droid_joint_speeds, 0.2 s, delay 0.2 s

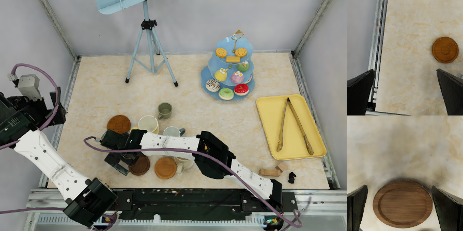R joints 75 142 125 -49 7 12, 157 226 20, 20 37 -91, 87 -49 -1, 89. L joints 50 62 79 -63 35 29, 227 446 292, 81 8 -59, 10 -100 1, 89. Camera -160 12 950, 49 4 -87, 1 -100 -4

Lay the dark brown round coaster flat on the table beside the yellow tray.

[0.01, -0.13, -0.25, 0.11, 0.01, 0.01, 0.00, 0.00, 0.00, 0.00, 0.00, 0.00, 0.00, 0.00]
